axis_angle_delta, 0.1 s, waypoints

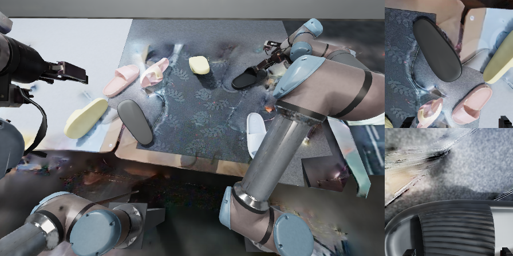R 805 -382 65, 15 38 -91, -54 81 25, 88. L 379 344 433, 47 1 -88, 1 100 2, 88. Camera 78 3 764, 44 1 -90, 2 -100 0

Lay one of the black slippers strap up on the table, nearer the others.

right position: 0.3 0.7 -1.8; rotation: 0.55 0.62 0.55 0.5
